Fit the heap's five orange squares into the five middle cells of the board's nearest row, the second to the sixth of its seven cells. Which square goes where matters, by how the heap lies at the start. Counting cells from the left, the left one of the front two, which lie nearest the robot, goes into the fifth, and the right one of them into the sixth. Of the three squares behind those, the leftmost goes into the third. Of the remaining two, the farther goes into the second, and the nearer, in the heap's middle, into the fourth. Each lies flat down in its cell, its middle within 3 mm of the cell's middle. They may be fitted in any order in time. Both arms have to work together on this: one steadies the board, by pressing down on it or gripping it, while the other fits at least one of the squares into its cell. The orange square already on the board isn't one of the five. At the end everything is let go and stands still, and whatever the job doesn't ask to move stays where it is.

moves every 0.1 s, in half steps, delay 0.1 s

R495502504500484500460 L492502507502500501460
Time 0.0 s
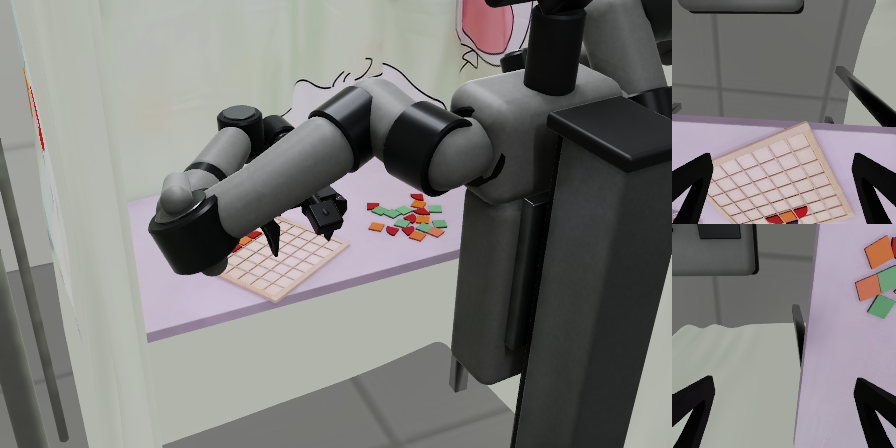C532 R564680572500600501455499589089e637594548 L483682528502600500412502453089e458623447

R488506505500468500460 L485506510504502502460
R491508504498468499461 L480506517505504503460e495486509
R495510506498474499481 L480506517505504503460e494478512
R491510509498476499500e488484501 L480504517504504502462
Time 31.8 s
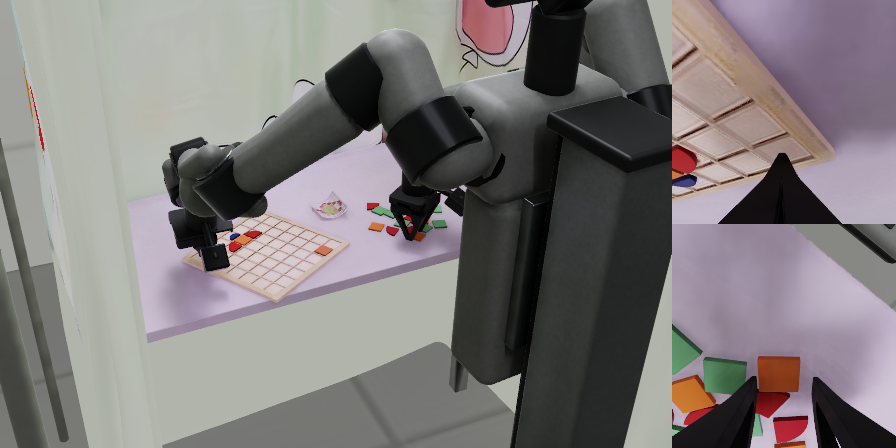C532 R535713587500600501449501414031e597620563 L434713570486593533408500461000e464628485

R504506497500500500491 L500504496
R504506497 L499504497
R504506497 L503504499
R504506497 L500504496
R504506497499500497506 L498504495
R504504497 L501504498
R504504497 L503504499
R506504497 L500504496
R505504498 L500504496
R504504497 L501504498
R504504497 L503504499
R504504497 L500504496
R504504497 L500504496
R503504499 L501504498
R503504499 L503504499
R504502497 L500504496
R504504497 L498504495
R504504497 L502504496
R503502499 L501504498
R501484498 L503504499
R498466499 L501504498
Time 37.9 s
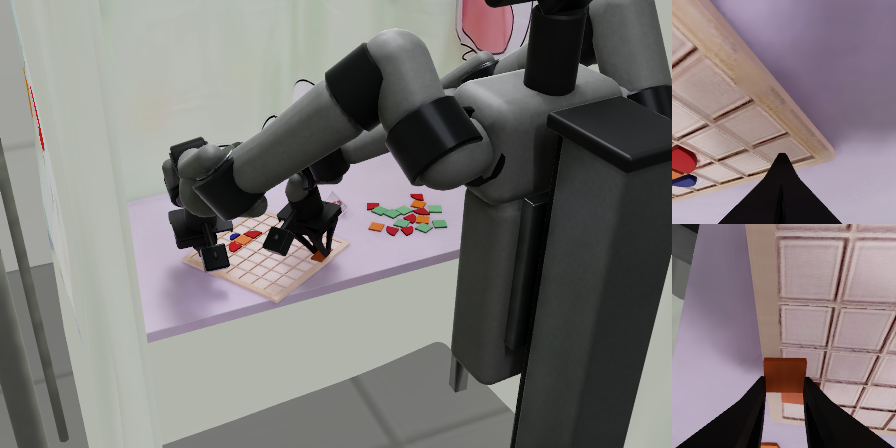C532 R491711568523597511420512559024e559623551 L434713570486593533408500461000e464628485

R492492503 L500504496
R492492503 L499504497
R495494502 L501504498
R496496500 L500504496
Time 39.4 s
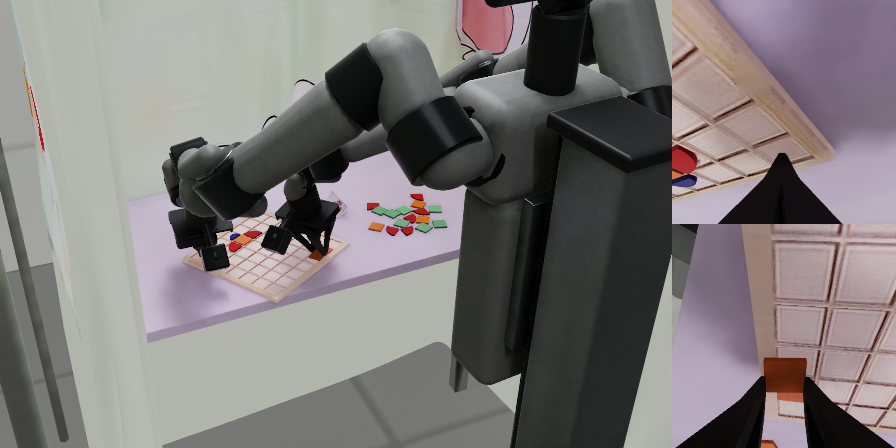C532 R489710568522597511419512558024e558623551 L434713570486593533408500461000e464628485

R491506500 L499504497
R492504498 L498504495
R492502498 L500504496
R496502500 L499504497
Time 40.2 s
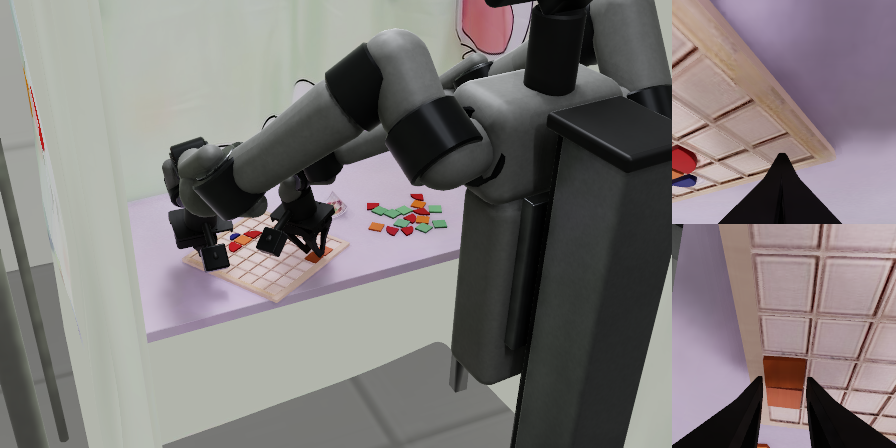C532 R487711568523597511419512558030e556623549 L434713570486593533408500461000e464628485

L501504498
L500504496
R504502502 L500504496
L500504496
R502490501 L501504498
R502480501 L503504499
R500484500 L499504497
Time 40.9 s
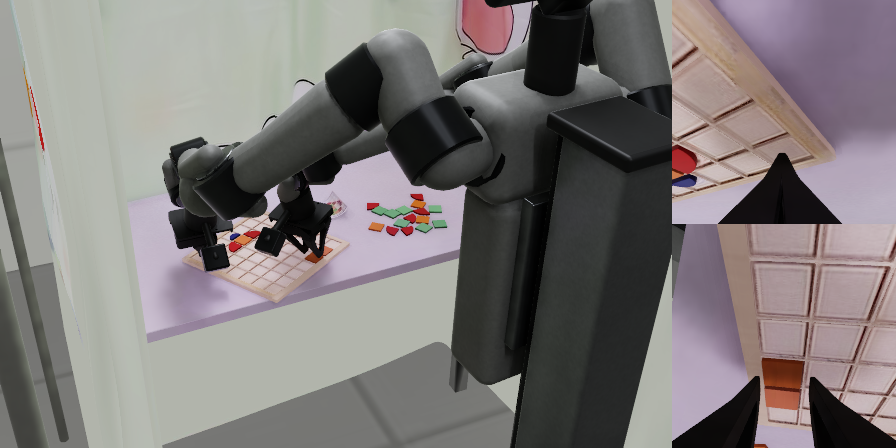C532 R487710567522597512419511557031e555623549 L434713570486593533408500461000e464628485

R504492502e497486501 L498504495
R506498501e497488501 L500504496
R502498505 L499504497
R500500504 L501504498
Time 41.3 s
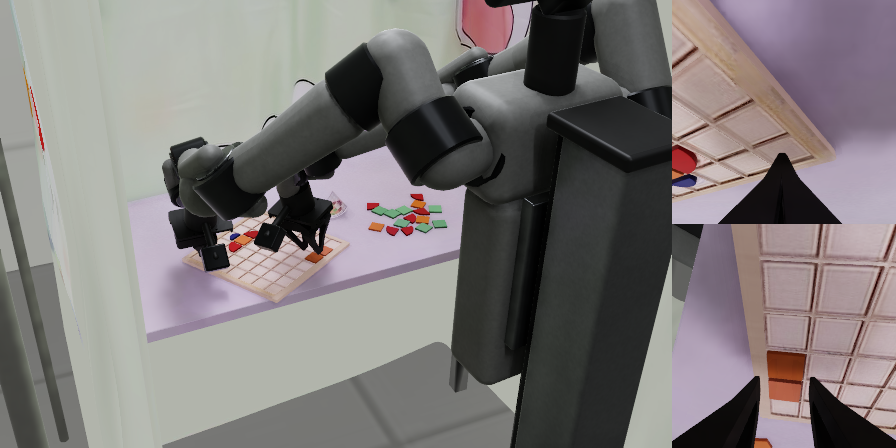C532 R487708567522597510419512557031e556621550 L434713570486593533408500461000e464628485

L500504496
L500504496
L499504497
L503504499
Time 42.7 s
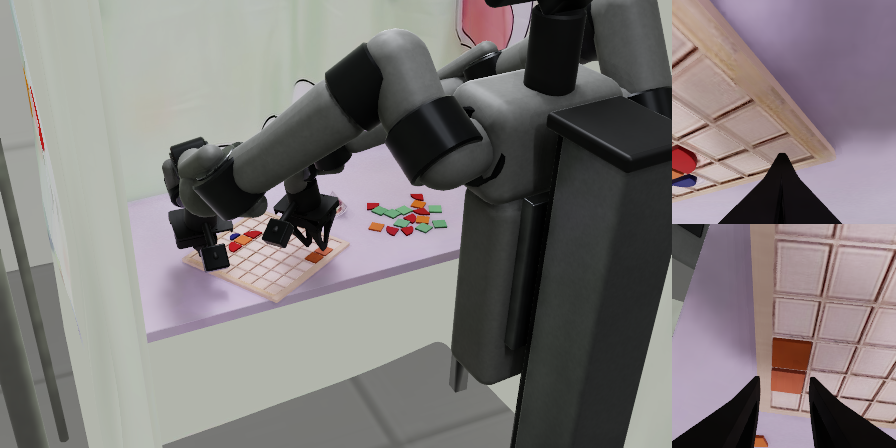C532 R490708569518598510415510552031e561619553 L434713570486593533408500461000e464628485

R564496545495490504500 L500504496
R559492542495488504500 L500504496
R560492541495488506500 L501504498
R557490541495490506500 L503504499
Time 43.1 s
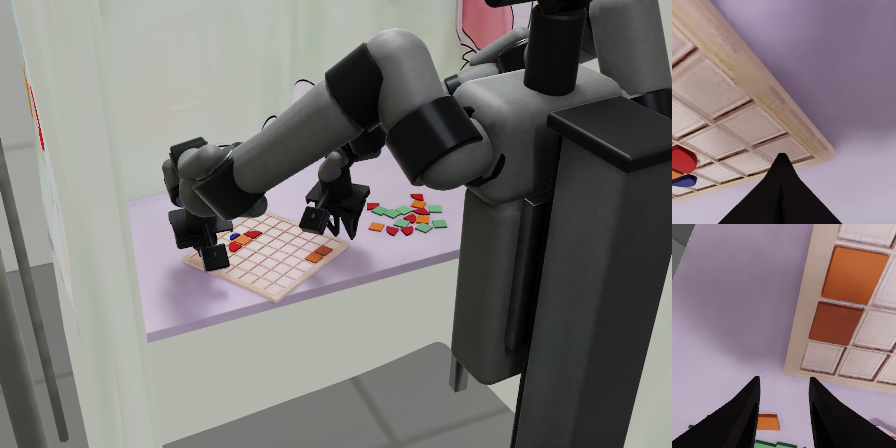C532 R503707578514599509411509545031e575616560 L434713570486593533408500461000e464628485

R558490544495490504500 L499504497
R559488542495488506500 L498504495
R555488538495488506500 L500504496
R557488541496490507500 L499504497
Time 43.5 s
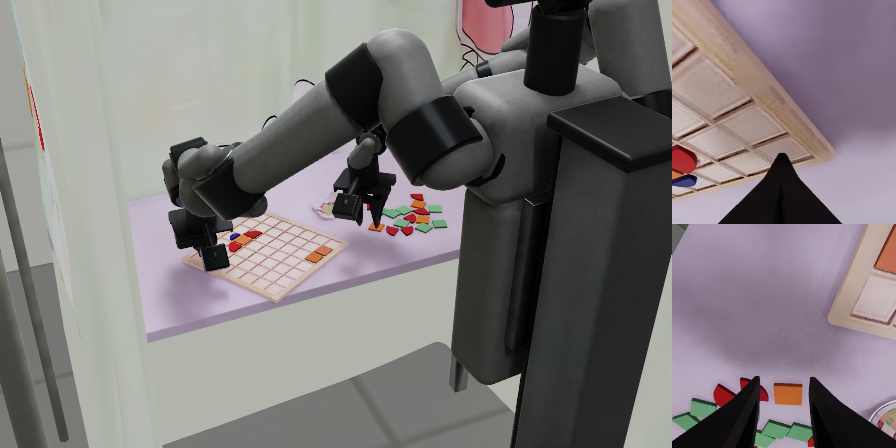C532 R514706586510599506408507537031e587612563 L434713570486593533408500461000e464628485

R558488540495488506500 L503504499
R555488538495488506500 L499504497
R557492541496490507500 L500504496
R562494541496488507500 L500504496
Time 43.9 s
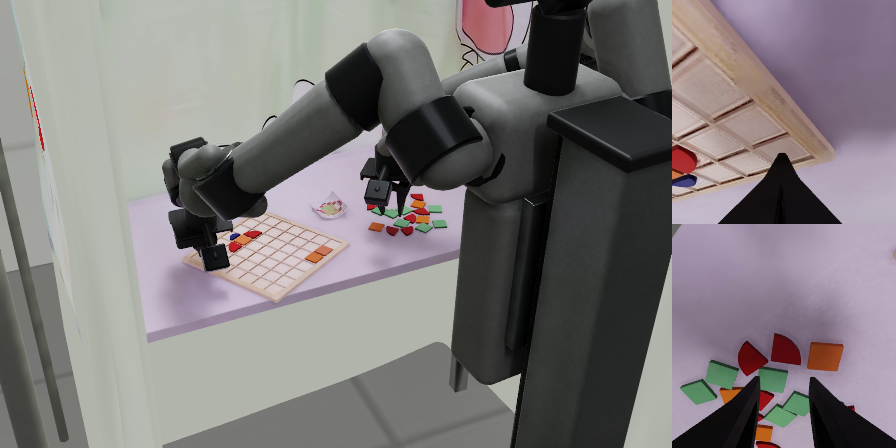C532 R525704593505600504404504529031e597608564 L434713570486593533408500461000e464628485

R563496544495490504500 L500504496
R554500539496492503500 L503504499
R539504529498492504500 L503504499
R530506520498492504500 L502504496
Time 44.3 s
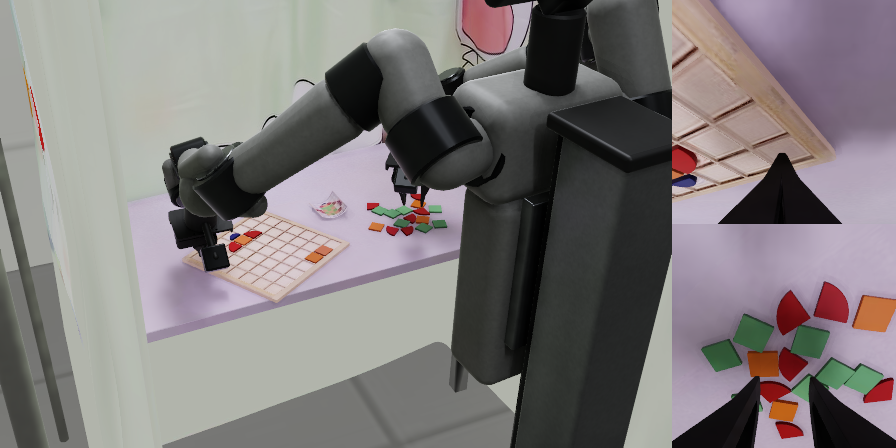C532 R535704600502600501403502523031e603606563 L434713570486593533408500461000e464628485

R528508515 L500504496
R518512509 L501504498
R507514504 L501504498
R503516499 L500504496
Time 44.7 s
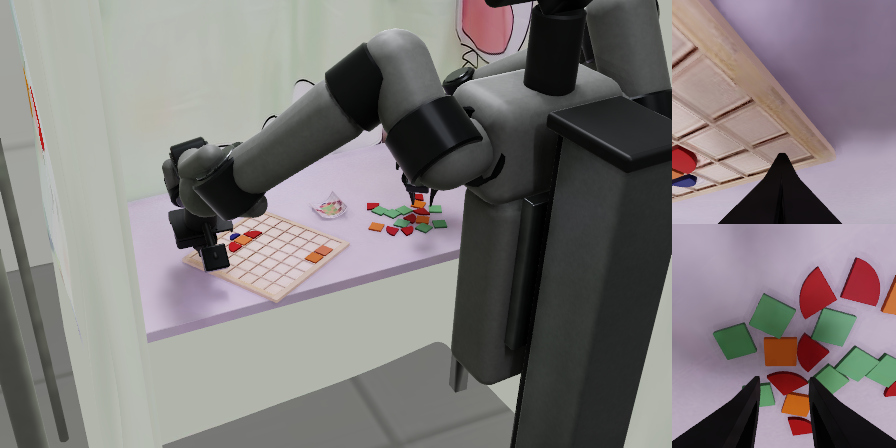C532 R540706603501600501402501521031e604607563 L434713570486593533408500461000e464628485

R500508500 L500504496
R495506497 L499504497
R495508497 L501504498
R497510496 L499504497
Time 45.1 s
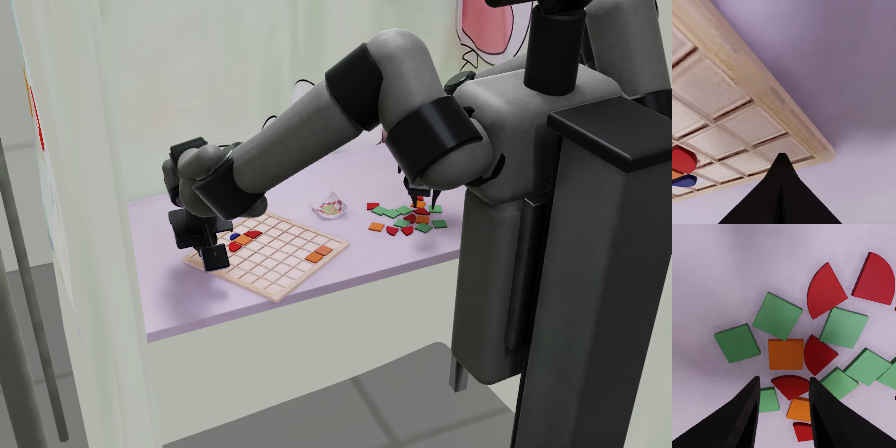C532 R541708604501600501402501521031e604608563 L434713570486593533408500461000e464628485

R499512497 L500504496
R498510499 L500504496
R496506498 L500504496
R495502497 L501504498
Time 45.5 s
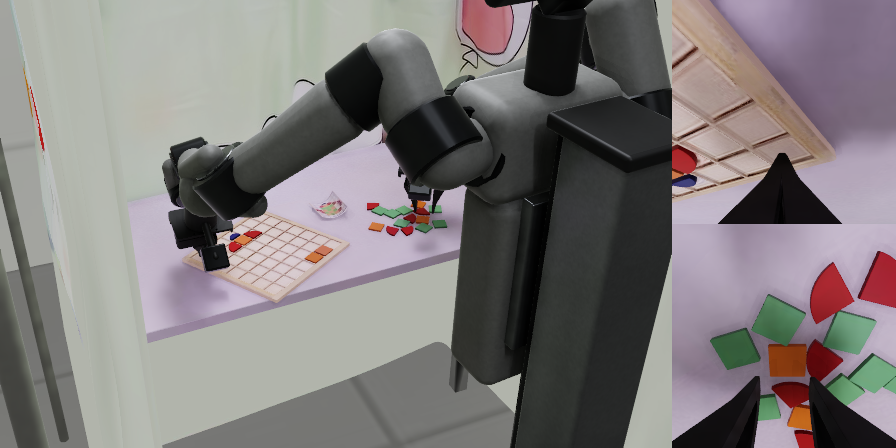C532 R541710604502600501402501521031e603609563 L434713570486593533408500461000e464628485

R496500498 L501504498
L500504496
L498504495
L499504497
L503504499
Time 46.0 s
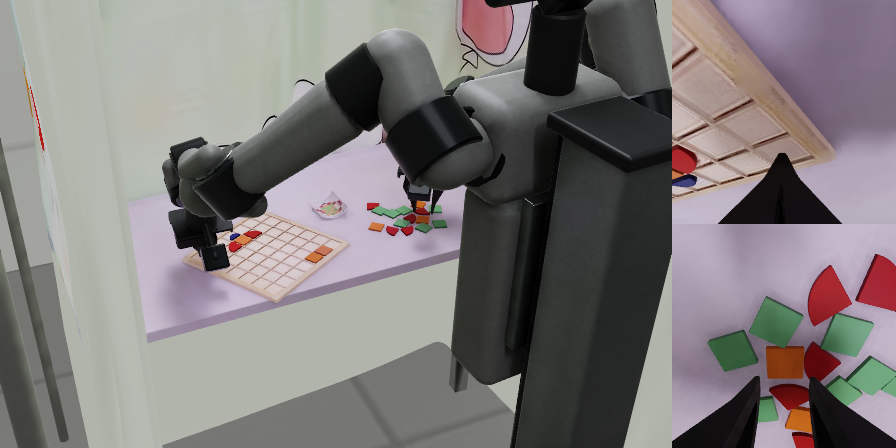C532 R540710604501600501402501521031e603610563 L434713570486593533408500461000e464628485

L499504497
L500504496
L500504496
L500504496
L501504498
L501504498
L499504497
R499502497500500500469 L500504496
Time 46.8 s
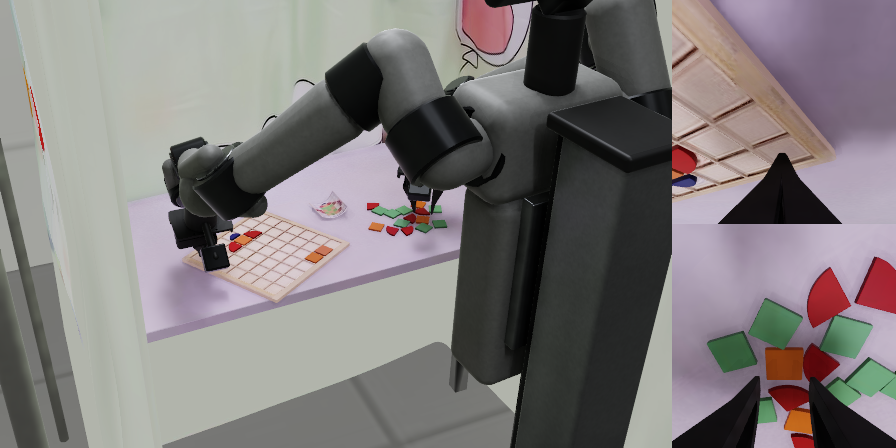C532 R540710603501600501402501520031e603610563 L434713570486593533408500461000e464628485

R499506497500500500469 L500504496
R499508497500500500484 L499504497
R500510496 L501504498
R500510496 L500504496
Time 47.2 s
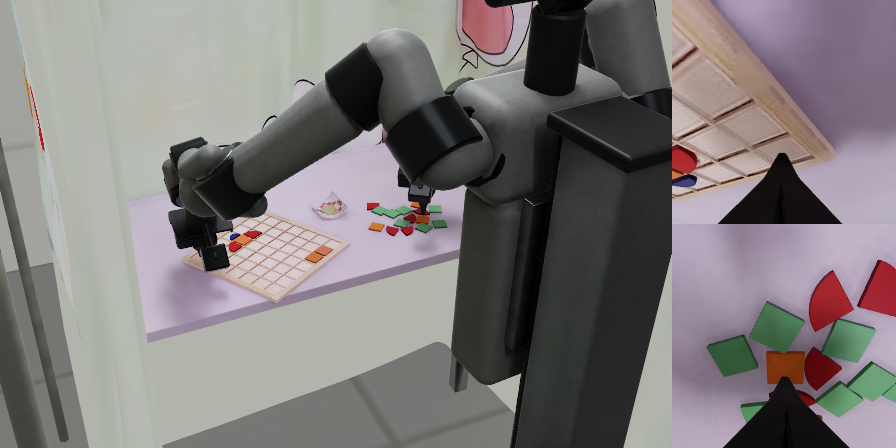C532 R540711603501600500402501520000e603610563 L434713570486593533408500461000e464628485

R500512496 L500504496
R499510497 L499504497
R498510499 L501504498
R498508499 L499504497
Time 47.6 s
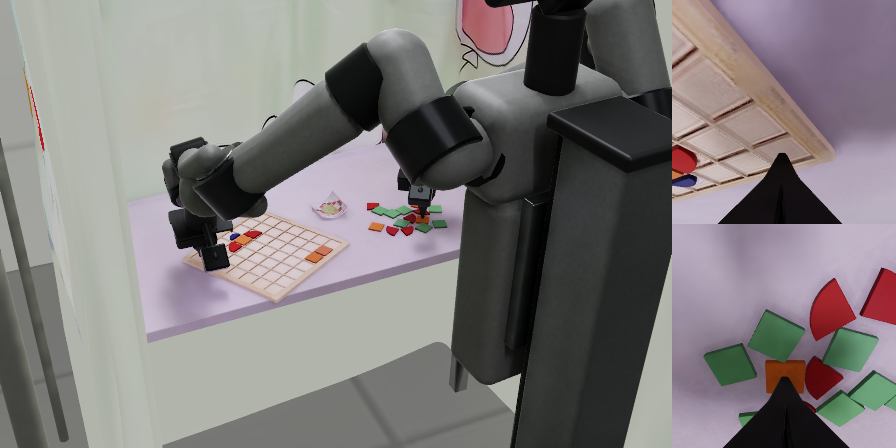C532 R540712602501600500402501520000e603611563 L434713570486593533408500461000e464628485

R501508498 L500504496
R502508496 L500504496
R505508496 L499504497
R504506500 L501504498
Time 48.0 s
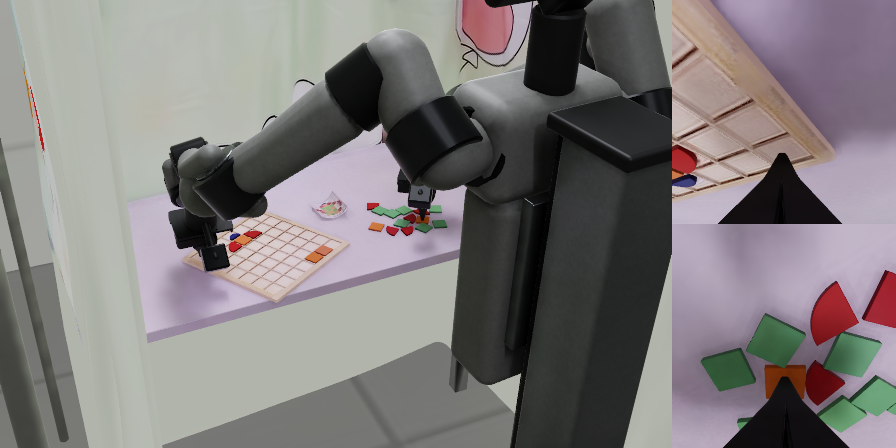C532 R540713602500600500402500520000e603612563 L434713570486593533408500461000e464628485

R510506503 L500504496
R512506504 L500504496
R513504505 L499504497
R516506504 L501504498
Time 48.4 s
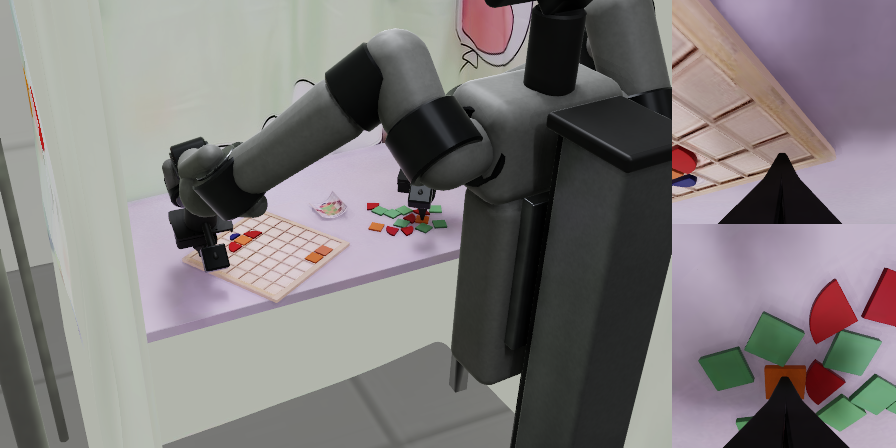C532 R540713603500600501402500520000e603612563 L434713570486593533408500461000e464628485

R517506507 L500504496
R518506505 L500504496
R514506503 L500504496
R510500503 L501504498
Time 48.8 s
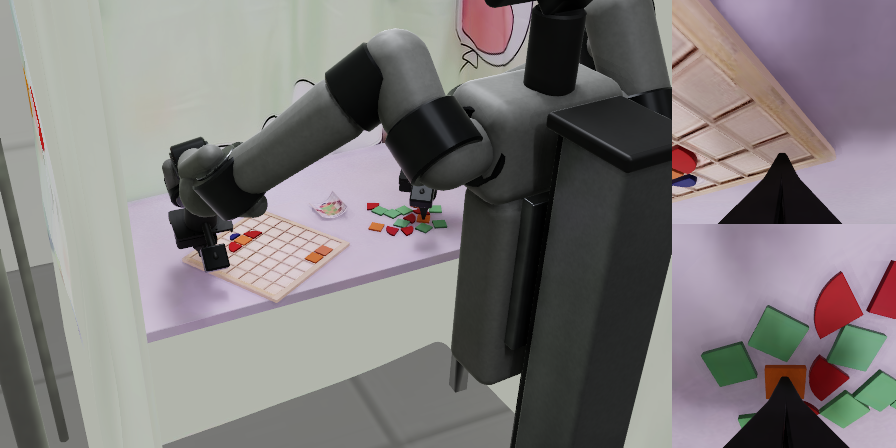C532 R541713603500600501402499519000e603612563 L434713570486593533408500461000e464628485

R507494504 L503504499
R507484504 L501504498
R508478502 L500504496
R509466505499500497532 L500504496
R505462503498498499532 L499504497
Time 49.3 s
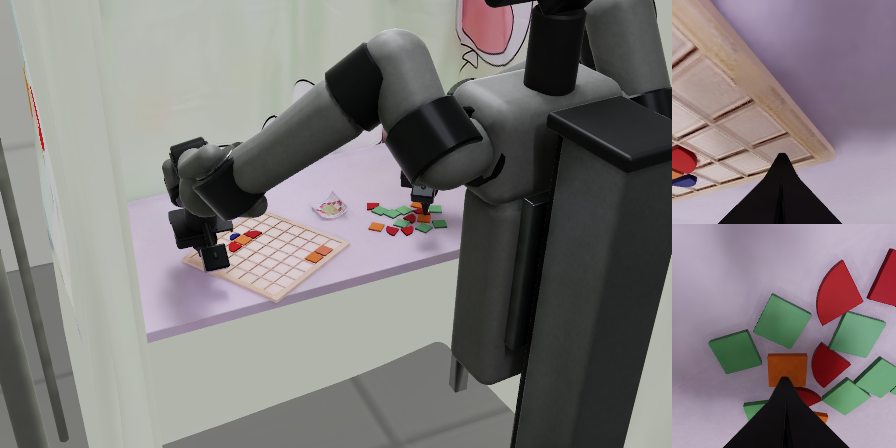C532 R542711604500600501402499520004e604610563 L434713570486593533408500461000e464628485

R505480503498498499524 L503504499
R504500500501500498506 L500504496
R504512497 L498504495
R504512497 L499504497
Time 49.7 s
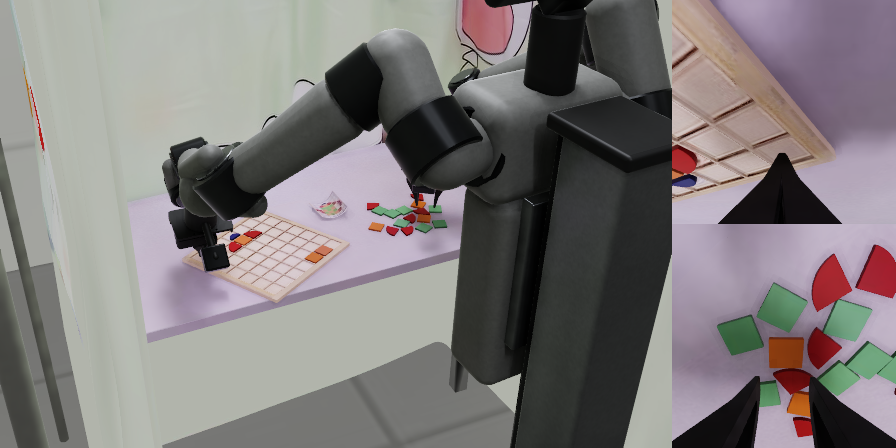C532 R542707605499600500402499519031e605608563 L434713570486593533408500461000e464628485

R505512498 L501504498
R504510502 L500504496
R502510501 L500504496
R500510500 L501504498
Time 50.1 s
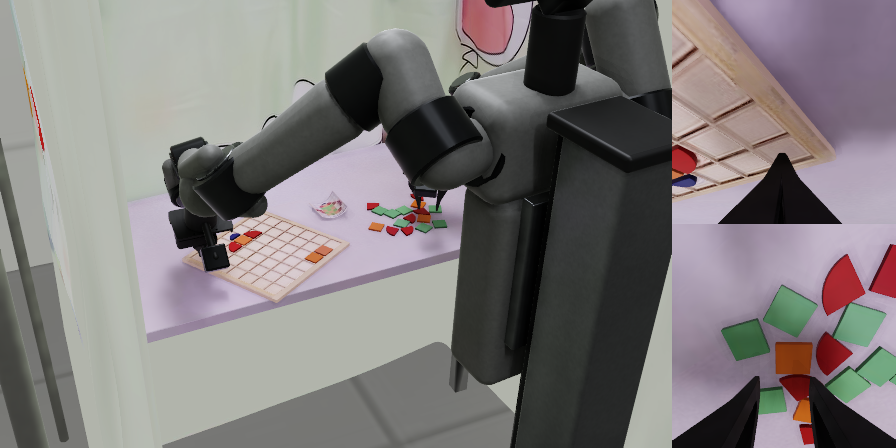C532 R543709605500600500402500519031e605609563 L434713570486593533408500461000e464628485

R498506499 L503504499
L500504496
L500504496
L502504496
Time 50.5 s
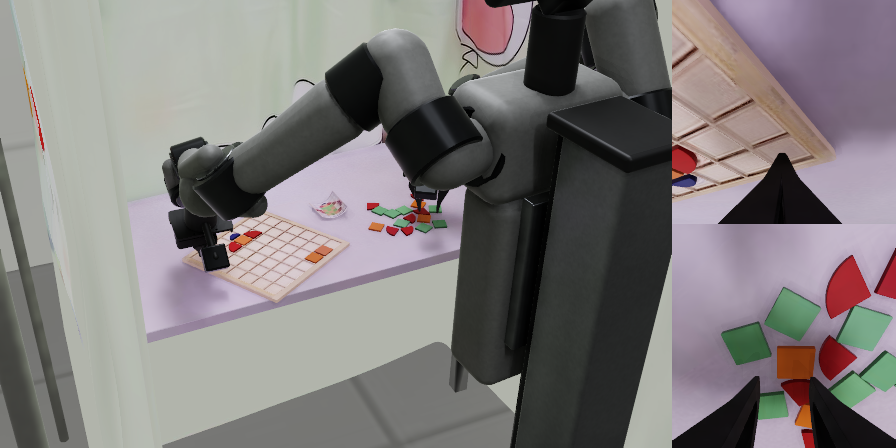C532 R543710604501600500402501519031e604609563 L434713570486593533408500461000e464628485

L501504498
L501504498
L502504496
L500504496
L501504498
L501504498
L500504496
L500504496
L499504497
L503504499
L499504497
R498502499500500500468 L500504496
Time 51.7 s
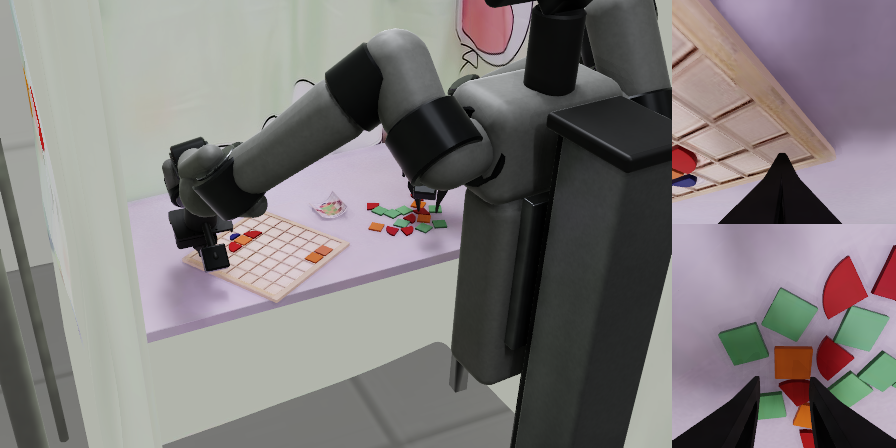C532 R543710604501600500402500519031e604609563 L434713570486593533408500461000e464628485

R496506498500500500468 L500504496
R496510495500500500483 L499504497
R496512495 L501504498
R496512495 L500504496
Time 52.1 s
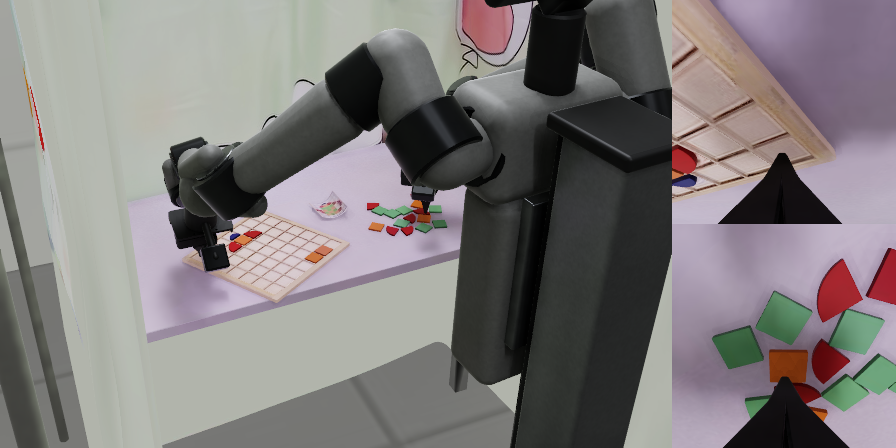C532 R542711604500600500402500519000e604610563 L434713570486593533408500461000e464628485

R496512495 L500504496
R499512497 L499504497
R501510498 L501504498
R503508499 L500504496
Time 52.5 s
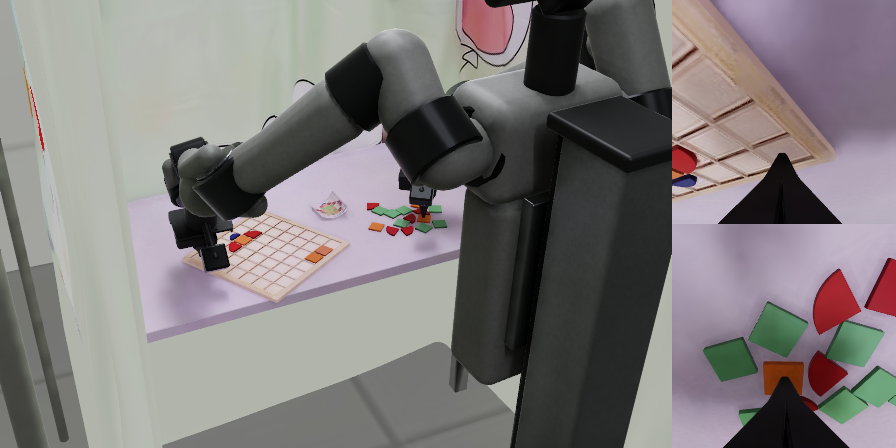C532 R541713603500600500402500519000e603611563 L434713570486593533408500461000e464628485

R501506498 L500504496
R505508496 L499504497
R505510494 L501504498
R509510491 L500504496
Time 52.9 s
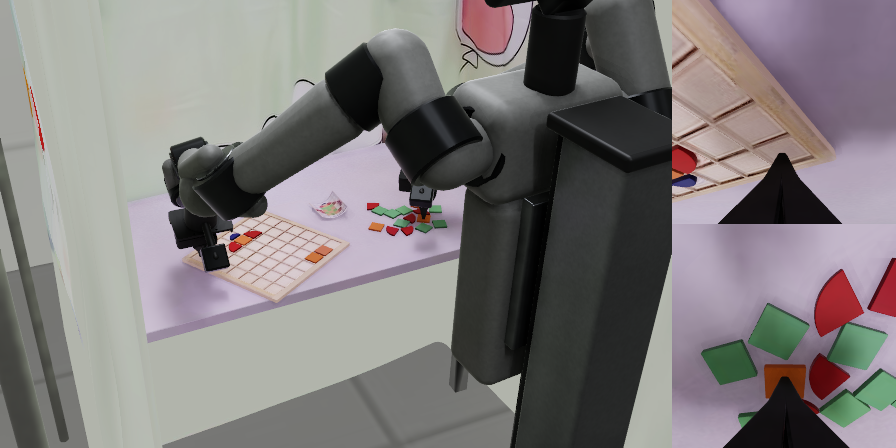C532 R541713604500600501402500519000e603612563 L434713570486593533408500461000e464628485

R511508488 L500504496
R511508483 L500504496
R514508482 L501504498
R514508487 L503504499
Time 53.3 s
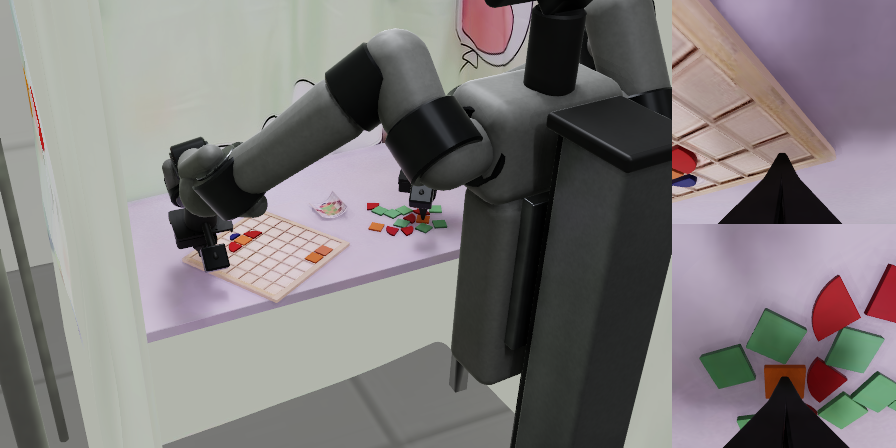C532 R540713603499600501402499519000e603611563 L434713570486593533408500461000e464628485

R512508490 L499504497
R509502496 L498504495
R508496497 L500504496
R505486498 L499504497
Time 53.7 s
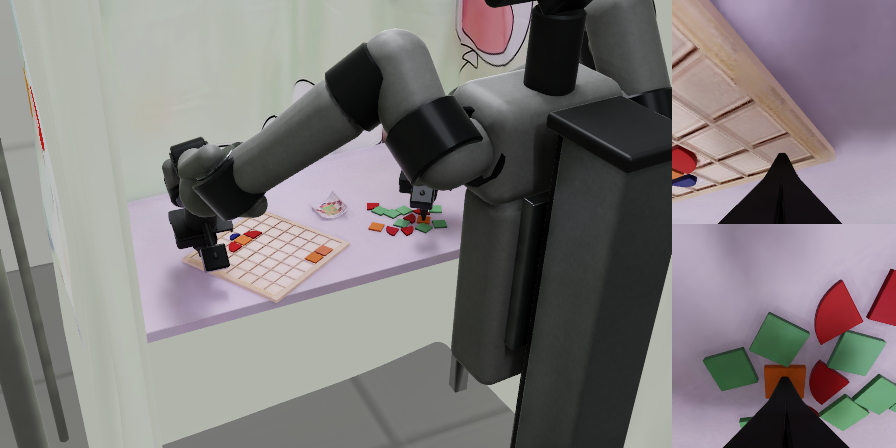C532 R541713602499600501402499519000e603611563 L434713570486593533408500461000e464628485

R505476498 L501504498
R506466510499500497530 L500504496
R508460520499502497530 L500504496
R506478514498500499522 L500504496
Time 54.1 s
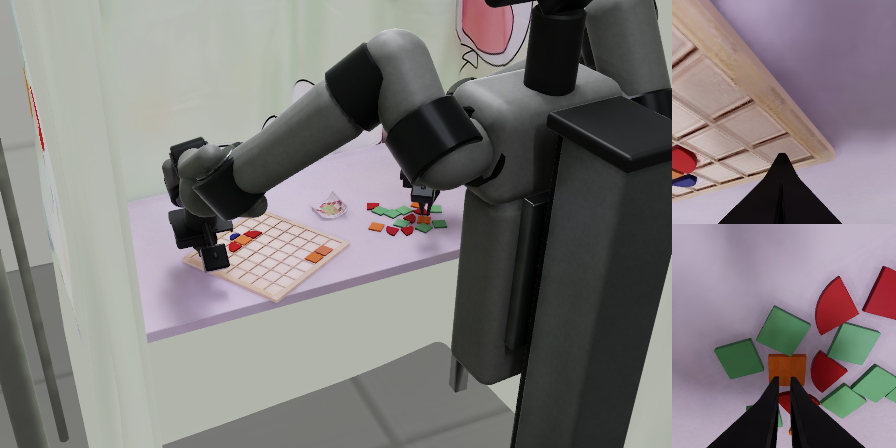C532 R541710602500600500402500520016e604609563 L434713570486593533408500461000e464628485

R501494507 L501504498
R502506501 L503504499
R499508497 L500504496
R500508500 L498504495
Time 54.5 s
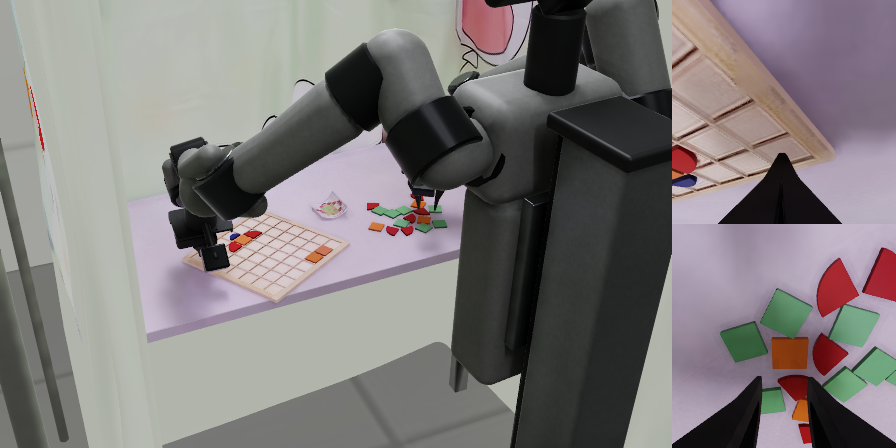C532 R542708604501600500402501521028e605608563 L434713570486593533408500461000e464628485

R496506500 L501504498
R496506498 L503504499
R496504500 L499504497
R496500500 L500504496
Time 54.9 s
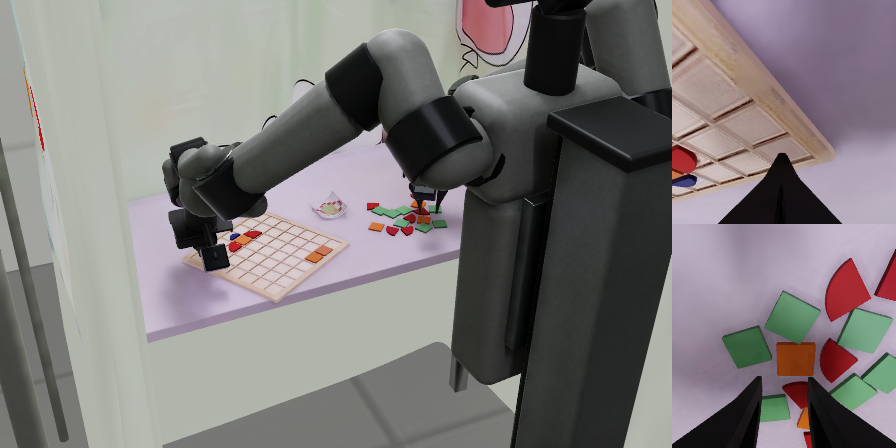C532 R543710604502600500402502521028e604609563 L434713570486593533408500461000e464628485

R493498501 L500504496
R494496499 L500504496
R494496499 L501504498
R496496500 L503504499
R496498500 L499504497
L498504495
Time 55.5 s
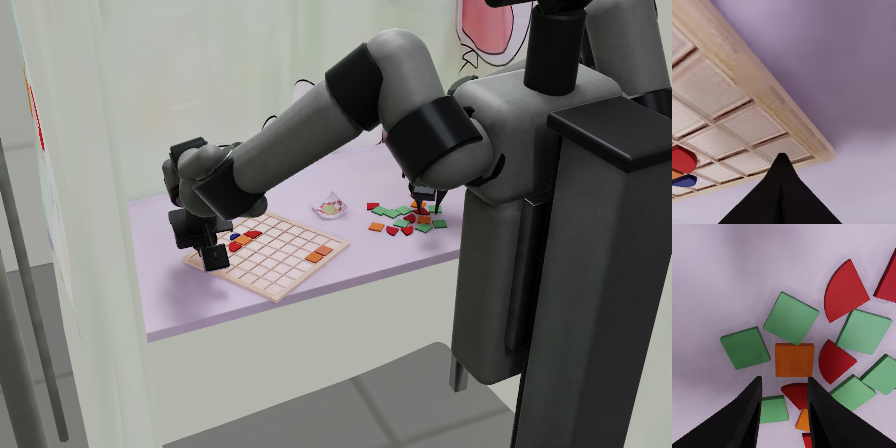C532 R543710604501600500402501520028e604609563 L434713570486593533408500461000e464628485

L500504496
L499504497
L501504498
L500504496
L500504496
L501504498
L501504498
L500504496
R499502497500500500471 L500504496
R496506495500500500471 L499504497
R495508493500500500485 L503504499
